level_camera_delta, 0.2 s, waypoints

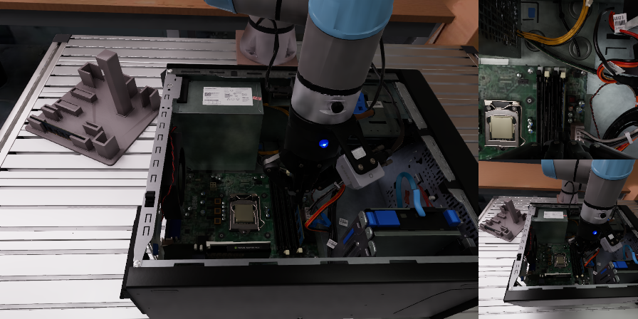R 115 430 263, 1 99 -15, 100 0 3, 2. Camera 493, 4 79 62, 100 -5 0

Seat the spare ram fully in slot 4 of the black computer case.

R500504501498499500498
